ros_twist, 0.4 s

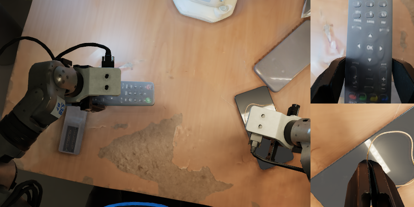R 200 -241 24, 11 34 -93, 96 -29 0, 1. L 275 90 60, -2 -43 -90, -100 1 2, 52. Camera 150 0 861, 13 -2 -99, -1 -100 2

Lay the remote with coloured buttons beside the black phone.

right_twist: {linear: {x: 0.002, y: 0.010, z: 0.001}, angular: {x: 0.02, y: -0.02, z: -0.18}}
right_gripper: {position: 0.000}
left_twist: {linear: {x: -0.004, y: -0.058, z: 0.008}, angular: {x: 0.00, y: 0.00, z: 0.02}}
left_gripper: {position: 0.037}
